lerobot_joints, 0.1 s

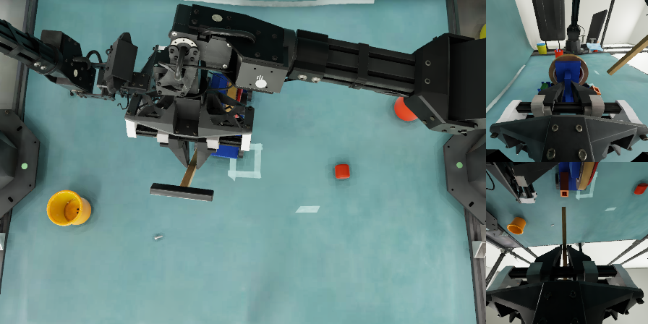R joints -6 38 -47 25 98 93, -29 71 210, -42 5 -91, -11 -99 0, 10. L joints 34 23 55 42 -75 -8, 105 65 87, -12 -99 -11, -99 12 0, 12. Camera -151 8 782, 21 -1 -98, 1 -100 1
{"right_j1.pos": -6.2, "right_j2.pos": 38.1, "right_j3.pos": -46.9, "right_j4.pos": 25.1, "right_j5.pos": 97.6, "right_j6.pos": 93.3, "right_grip.pos": 14, "left_j1.pos": 33.6, "left_j2.pos": 23.2, "left_j3.pos": 54.8, "left_j4.pos": 41.7, "left_j5.pos": -74.6, "left_j6.pos": -8.3, "left_grip.pos": 18}

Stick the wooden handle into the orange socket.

{"right_j1.pos": -6.1, "right_j2.pos": 38.6, "right_j3.pos": -45.8, "right_j4.pos": 26.5, "right_j5.pos": 96.1, "right_j6.pos": 94.1, "right_grip.pos": 0, "left_j1.pos": 33.6, "left_j2.pos": 23.2, "left_j3.pos": 54.8, "left_j4.pos": 41.7, "left_j5.pos": -74.6, "left_j6.pos": -8.3, "left_grip.pos": 0}
